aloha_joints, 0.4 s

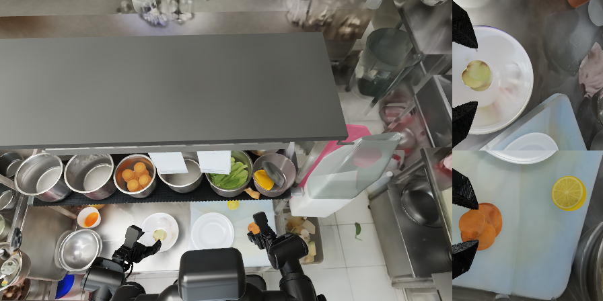R joints 18 -19 8 -137 -22 83 -6, 304 -190 42, 42 14 -90, 34 -94 2, 44. L joints 44 31 18 -144 20 58 -19, 283 279 100, 53 -27 -80, -44 -90 2, 73. Camera 41 -37 1411, 45 -2 -90, -3 -100 0
[0.763, 0.549, 0.322, -2.521, 0.347, 1.019, -0.334, 0.77, 0.314, -0.339, 0.136, -2.390, -0.377, 1.456, -0.113, 0.46]

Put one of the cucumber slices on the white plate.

[0.570, 0.230, 0.267, -2.578, 0.375, 1.359, -0.045, 0.76, 0.311, -0.360, 0.124, -2.395, -0.466, 1.458, -0.177, 0.39]
